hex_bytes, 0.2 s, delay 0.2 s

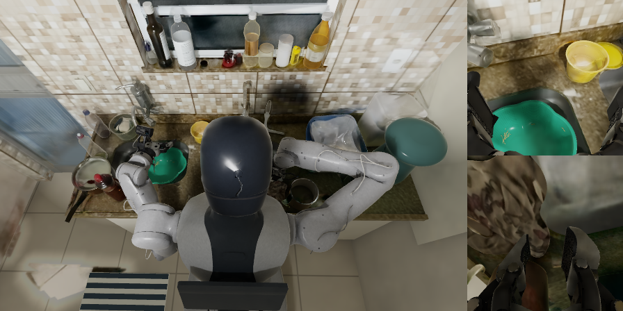R 169 1074 494, -9 100 3, 31 0 95, 36. L -349 933 637, 29 27 92, 95 -3 -30, 121. Camera 1135, -2 87 49, 100 2 0

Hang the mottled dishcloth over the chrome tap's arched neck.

7FF80584F8137C17A9B4B800800800800800800000
